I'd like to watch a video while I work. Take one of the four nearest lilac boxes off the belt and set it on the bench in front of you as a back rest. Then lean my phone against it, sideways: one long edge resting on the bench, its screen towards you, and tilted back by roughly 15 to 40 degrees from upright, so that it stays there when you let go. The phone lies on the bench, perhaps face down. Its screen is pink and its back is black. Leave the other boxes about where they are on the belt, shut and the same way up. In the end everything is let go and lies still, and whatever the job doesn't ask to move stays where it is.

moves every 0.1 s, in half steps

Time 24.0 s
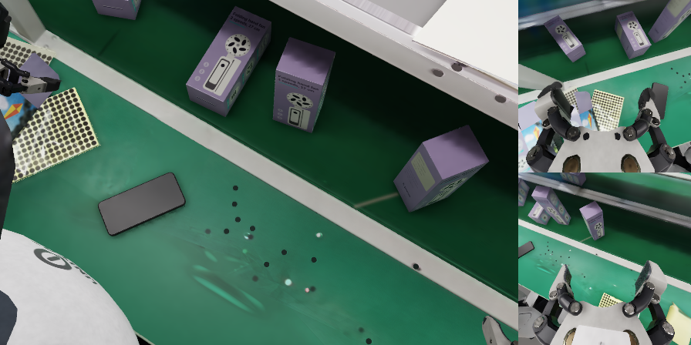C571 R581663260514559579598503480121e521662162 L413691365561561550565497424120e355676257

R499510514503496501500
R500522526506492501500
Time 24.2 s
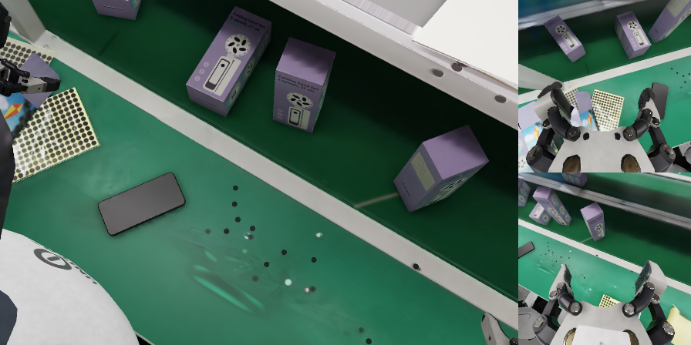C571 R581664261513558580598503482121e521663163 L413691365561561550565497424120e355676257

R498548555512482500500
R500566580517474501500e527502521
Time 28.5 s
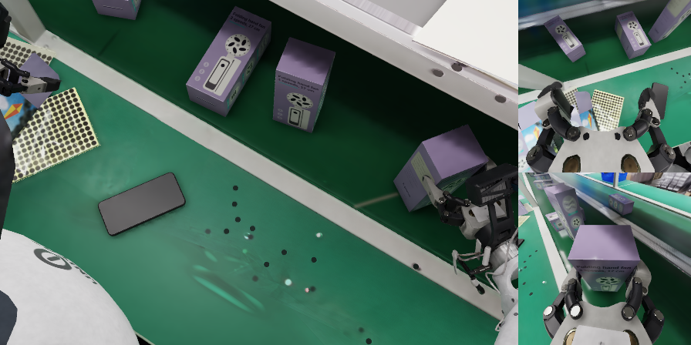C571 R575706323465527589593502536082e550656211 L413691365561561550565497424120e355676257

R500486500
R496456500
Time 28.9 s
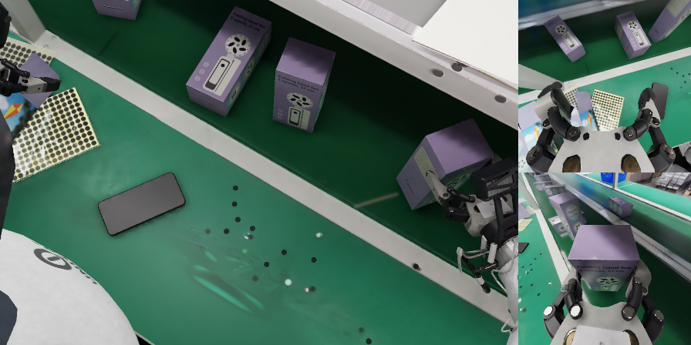C571 R575700323465528589593502536082e551654206 L413691365561561550565497424120e355676257

R393472490503476501490e509478464
R368496487499472503490e507484472
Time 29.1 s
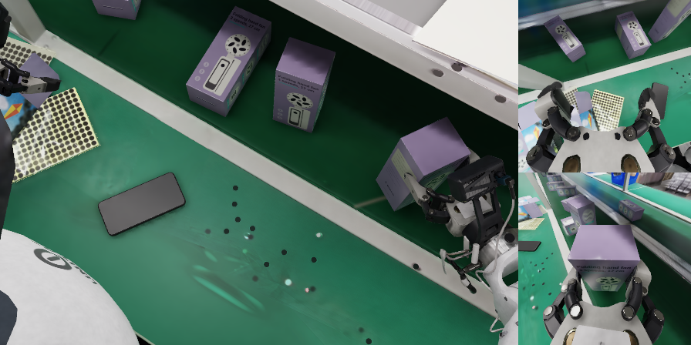C571 R562697321457528586589502545082e552652202 L413691365561561550565497424120e355676257

R371500488501472502490
R371498488501472502490
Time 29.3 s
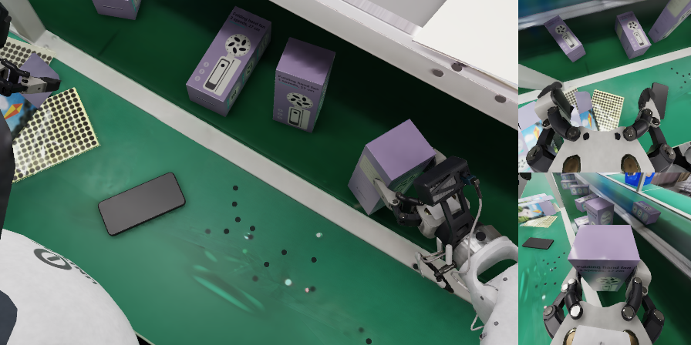C571 R552697321451528582586502551082e552651200 L413691365561561550565497424120e355676257

R370500486501474502490
R371500485501474502490
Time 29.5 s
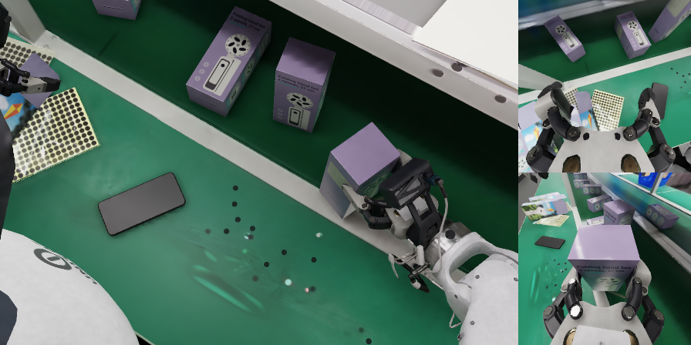C571 R536698319442528576580502561082e552651199 L413691365561561550565497424120e355676257

R368502484501472502490
R370500486501472502490
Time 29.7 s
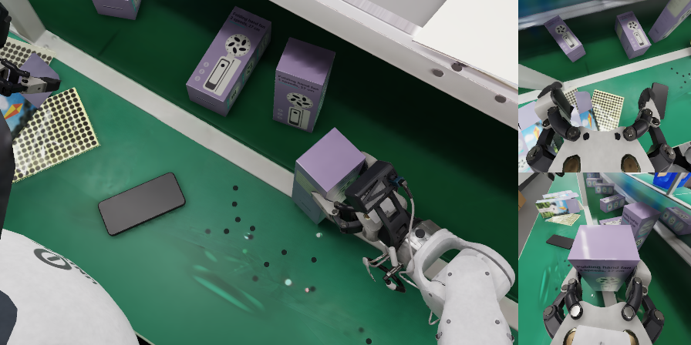C571 R524699317435529570573502568082e551652199 L413691365561561550565497424120e355676257

R368498487502474503490
R373500488502474503490
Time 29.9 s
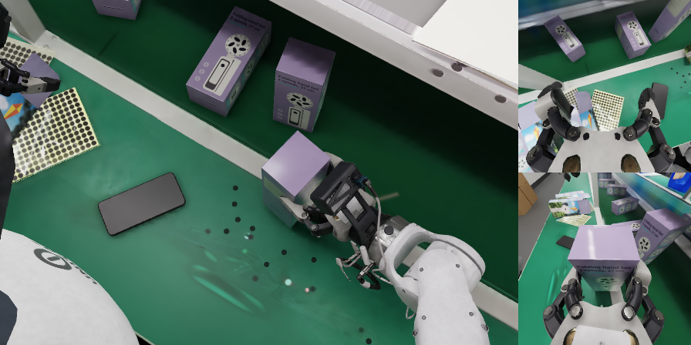C571 R511699316429528564567501574082e550654200 L413691365561561550565497424120e355676257

R375500487501474502490
R408496491501482502490
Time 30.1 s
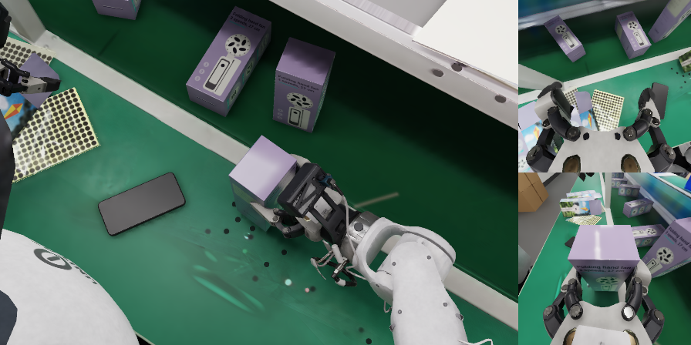C571 R500700315424528558561502579082e550656202 L413691365561561550565497424120e355676257

R438494494502488503490
R472496496501494502490e504494510
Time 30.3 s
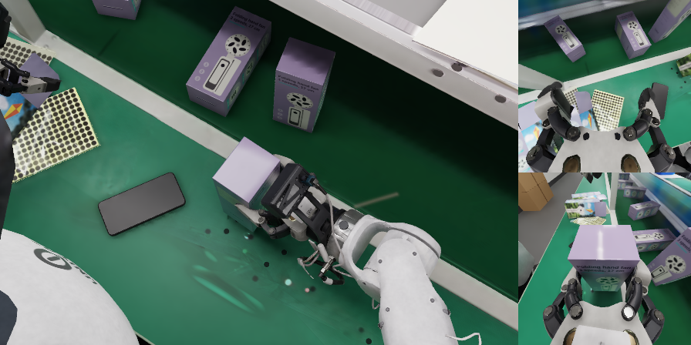C571 R495700314422528556558502581082e549656203 L413691365561561550565497424120e355676257

R485496498e506492506
R497492502
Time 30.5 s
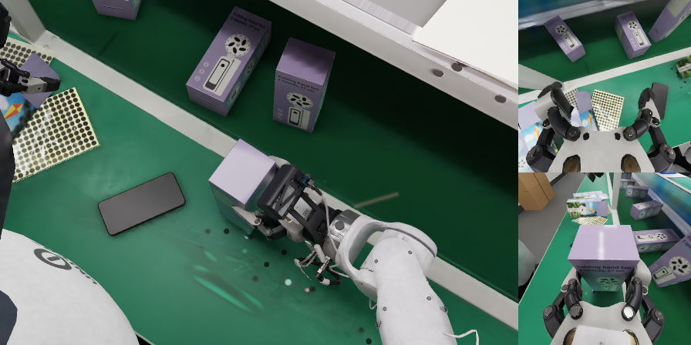C571 R495700314421528555558501582082e550656204 L413691365561561550565497424120e355676257

R497492502
R497492502
R497492502
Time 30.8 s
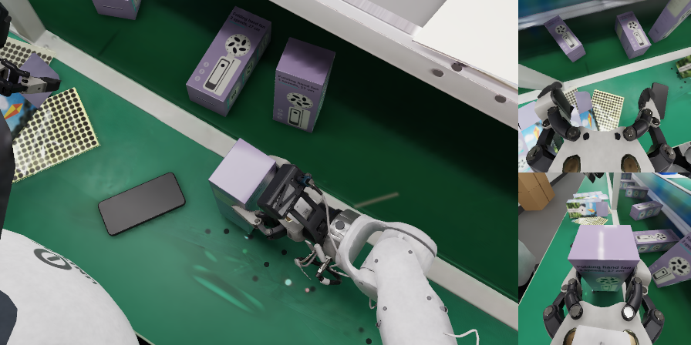C571 R495700314421528555558502582082e550656204 L413691365561561550565497424120e355676257

R497494502
R498496501
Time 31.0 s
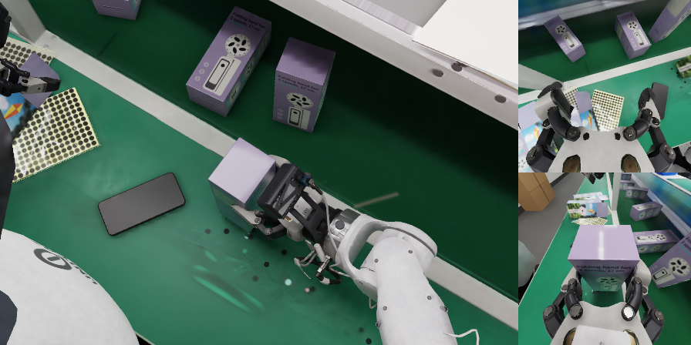C571 R494699314421528555558502582082e550656204 L413691365561561550565497424120e355676257

hold
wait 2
R500510500
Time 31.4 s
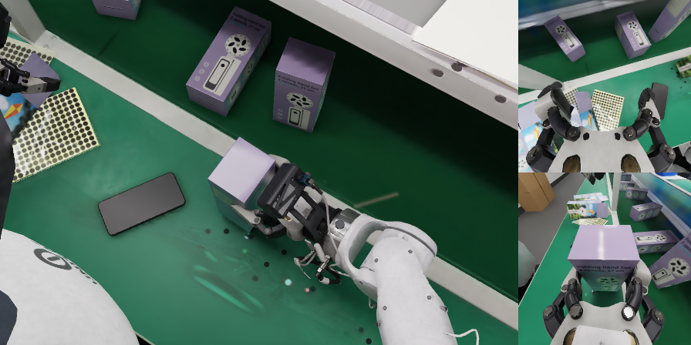C571 R494699315421527555558501582082e550656204 L413691365561561550565497424120e355676257

R500524500
R501530497
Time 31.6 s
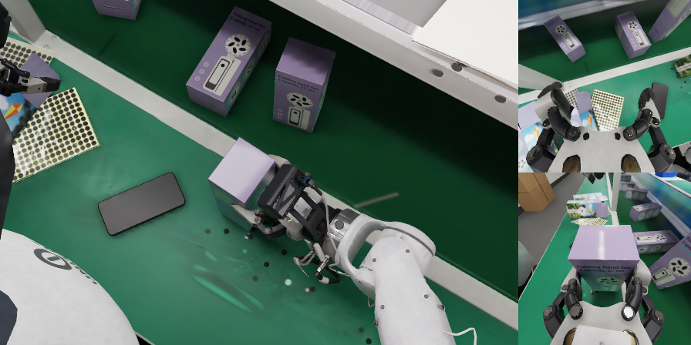C571 R494701315421527555558501582082e549657204 L413691365561561550565497424120e355676257

R500524496
R499512498
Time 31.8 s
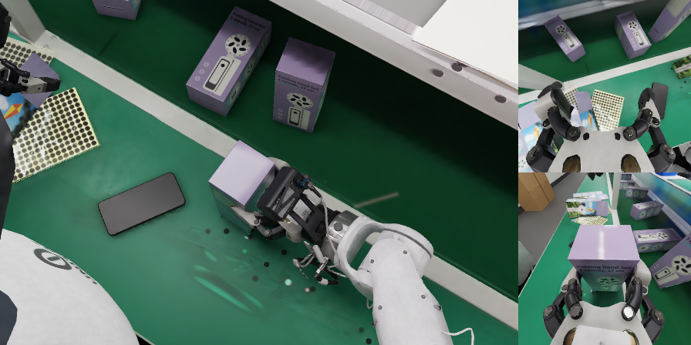C571 R494703315421527555558501582082e549657205 L413691365561561550565497424120e355676257

R499508498e505492504
R502506499e505492504
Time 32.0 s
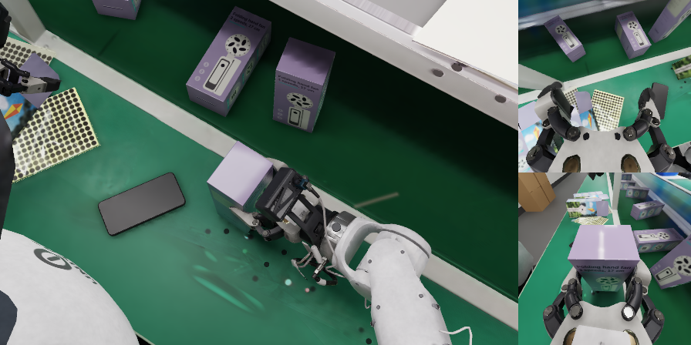C571 R494703314421527555557502582082e549657205 L413691365561561550565497424120e355676257

R504504500
R504502500
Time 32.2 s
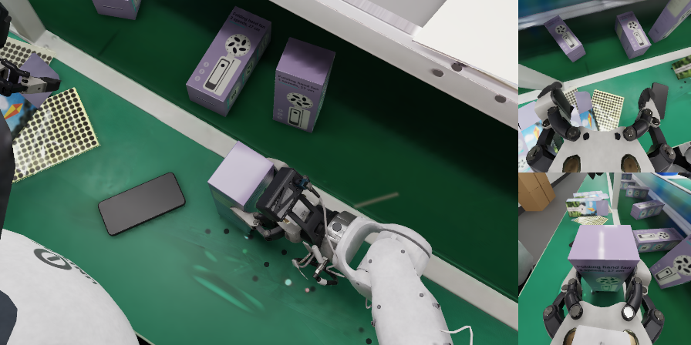C571 R494703315421527555558501582082e549656205 L413691365561561550565497424120e355676257

hold
hold
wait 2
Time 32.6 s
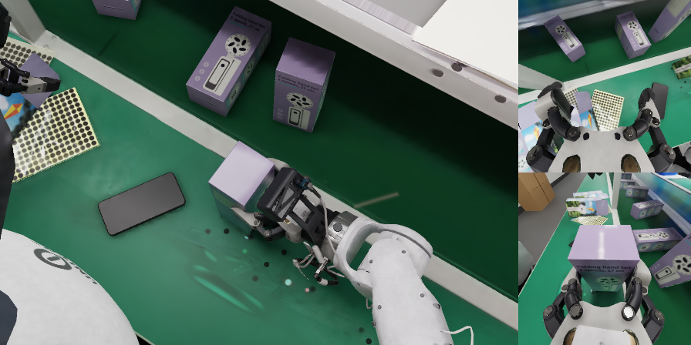C571 R494703314421527555558501582082e549656205 L413691365561561550565497424120e355676257

R500502500498500501527
R500502500498500501527
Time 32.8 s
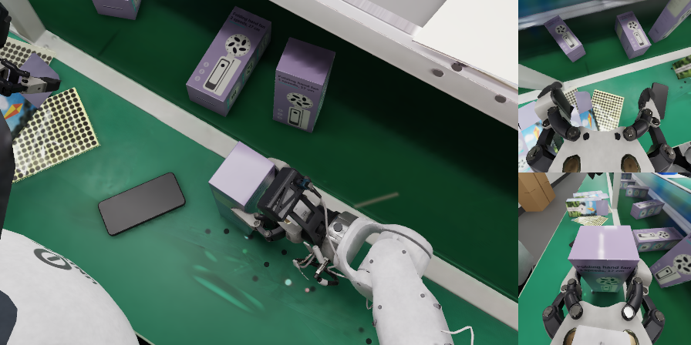C571 R494703314421527555558502582093e549656205 L413691365561561550565497424120e355676257

R500502500500500500524
R500502500500500500506
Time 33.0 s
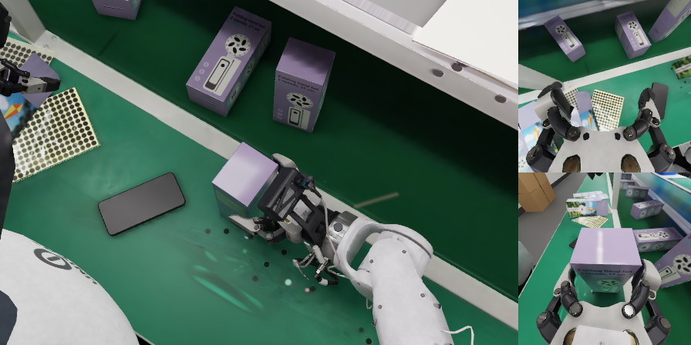C571 R494703314421527555558502582108e549656205 L413691365561561550565497424120e355676257

hold
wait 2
R507498493
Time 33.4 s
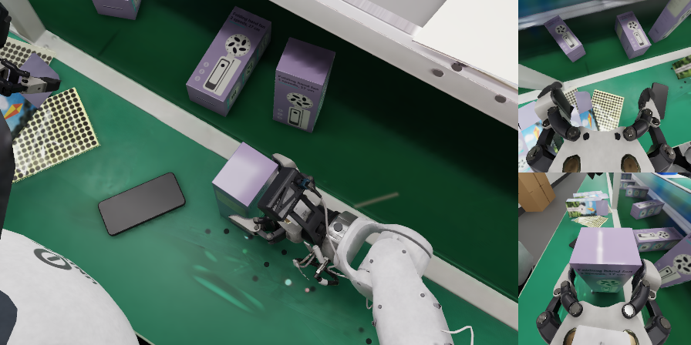C571 R494703314421527555558502582108e550656205 L413691365561561550565497424120e355676257

R514496489
R543486471
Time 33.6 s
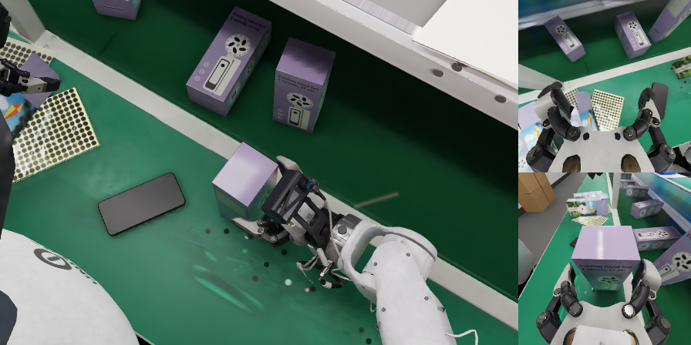C571 R496703312421527555557503582108e550655203 L413691365561561550565497424120e355676257

R568478454
R565482460
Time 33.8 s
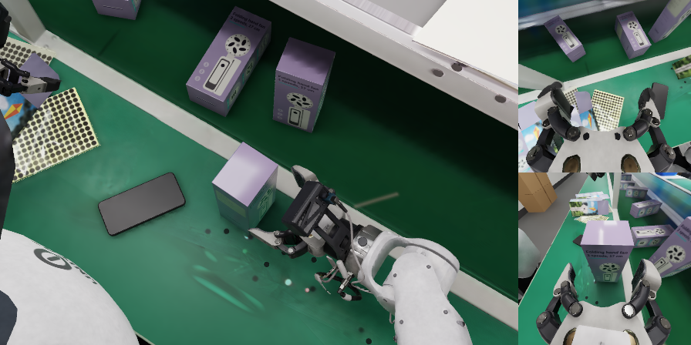C571 R503701308421527555558503582108e551652200 L413691365561561550565497424120e355676257

R544486473
R520492487e509478492
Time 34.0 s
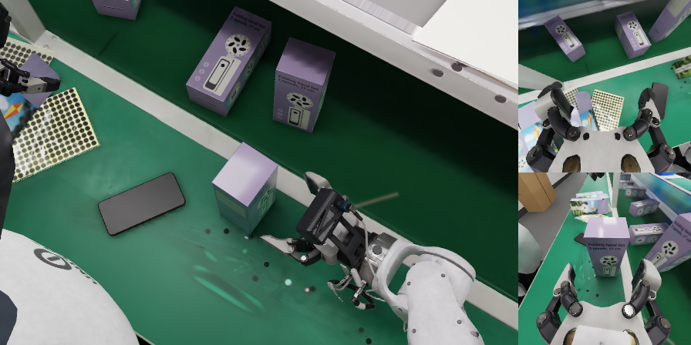C571 R507699306421527555558503582108e552650198 L413691365561561550565497424120e355676257

R508496498e507486500
hold
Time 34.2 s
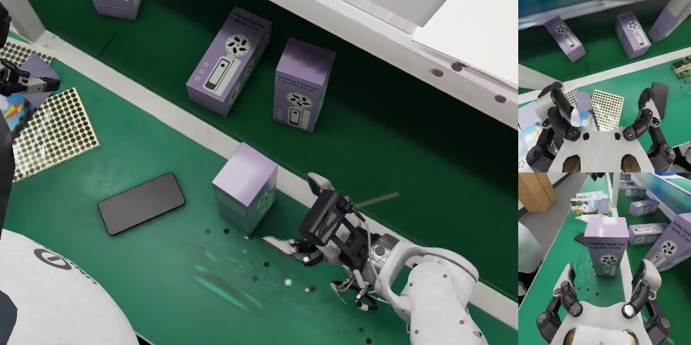C571 R507699305421527555558502582108e553648198 L413691365561561550565497424120e355676257

hold
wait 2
L507510489498502504500
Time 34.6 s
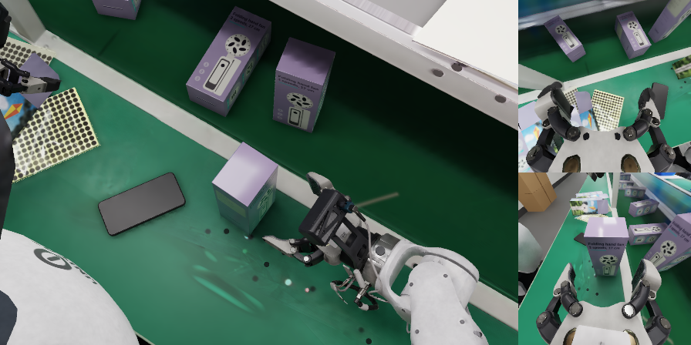C571 R507699306421527555558502582108e553648198 L413691365561562550565497424120e355676257

L516518476495504508500
L535540450487510517495
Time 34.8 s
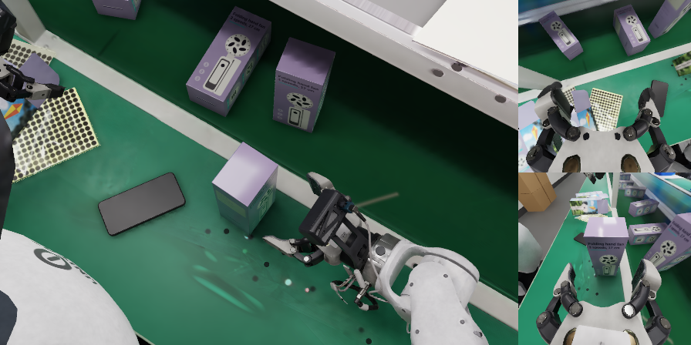C571 R507699306421527555558502582108e553648198 L414693363560564548564498423120e354676257

L550556429482514525495
L561560416482516528492
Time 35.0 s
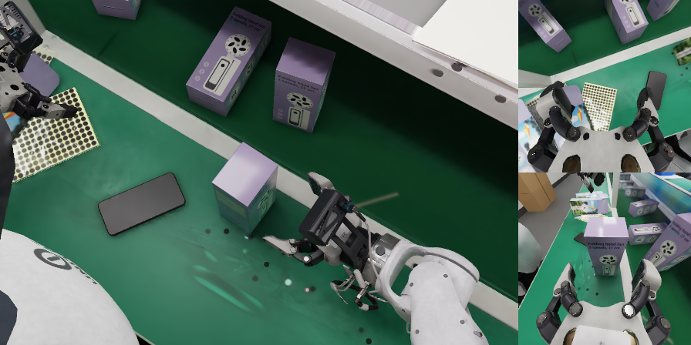C571 R507699306421527555558502582108e553648198 L419700355554574540561499420115e355676257

L563562412483516529495
L566562413482518528492
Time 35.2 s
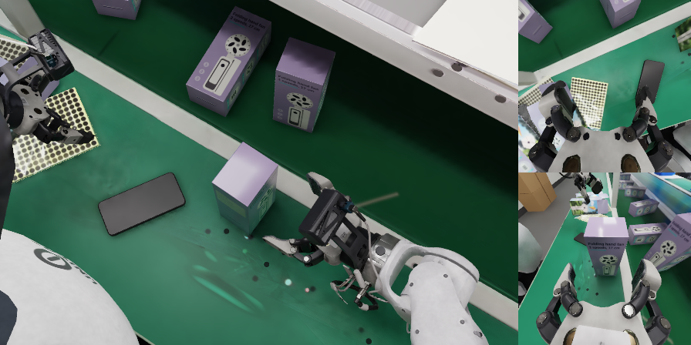C571 R507699306421527555558502582108e553648198 L423706348548581534558500418112e355676257

L568562412481518526495e499508540
L566564413480518529492e504512552
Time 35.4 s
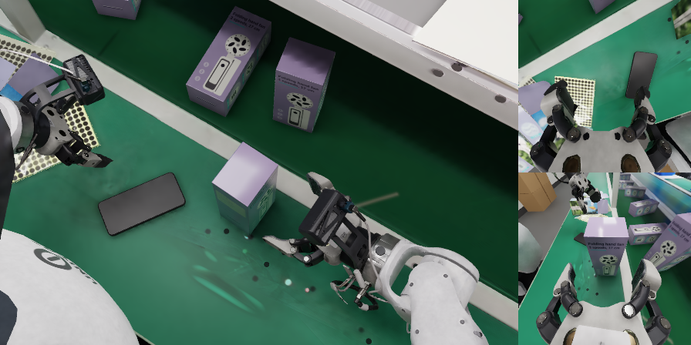C571 R507699306421527555558502582108e553648198 L431714337540589524552500415107e356678262

L563566412481520530495
L558552430486516523494
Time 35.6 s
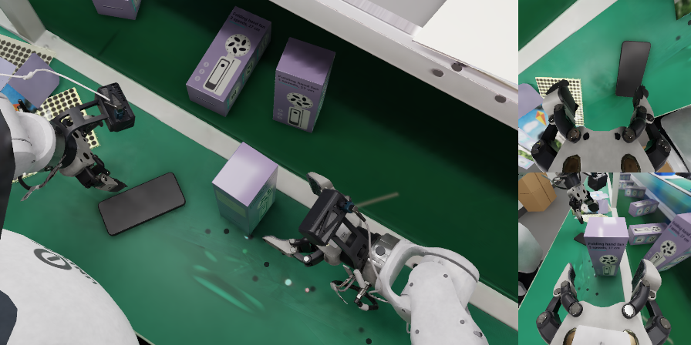C571 R507699306421527555558502582108e553648198 L437720329531594516547499412102e358679268

L549540442487512517500
L535536453490512518495e455468680
